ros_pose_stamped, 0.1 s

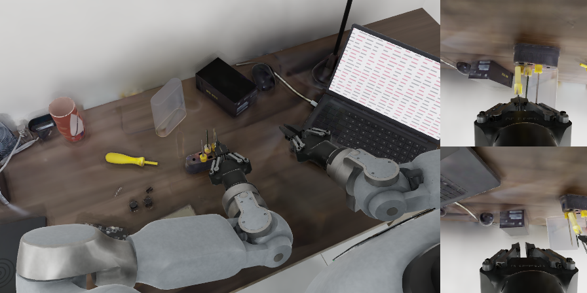R 460 -134 141, 89 14 -42, -16 99 0, 11. L 496 16 118, 93 -13 -35, 9 99 -13, 2. Camera 5 233 971, 48 -22 -85, -41 -91 0
right_pose: {position: {x: 0.4600, y: -0.1343, z: 0.1413}, orientation: {x: -0.068, y: 0.841, z: 0.042, w: 0.535}}
right_gripper: {position: 0.0109}
left_pose: {position: {x: 0.4962, y: 0.0165, z: 0.1177}, orientation: {x: 0.002, y: 0.823, z: -0.080, w: 0.563}}
left_gripper: {position: 0.0025}

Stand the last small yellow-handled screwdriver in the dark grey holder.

right_pose: {position: {x: 0.4599, y: -0.1343, z: 0.1411}, orientation: {x: -0.068, y: 0.841, z: 0.042, w: 0.535}}
right_gripper: {position: 0.0120}
left_pose: {position: {x: 0.4998, y: 0.0218, z: 0.1128}, orientation: {x: -0.001, y: 0.824, z: -0.079, w: 0.561}}
left_gripper: {position: 0.0000}
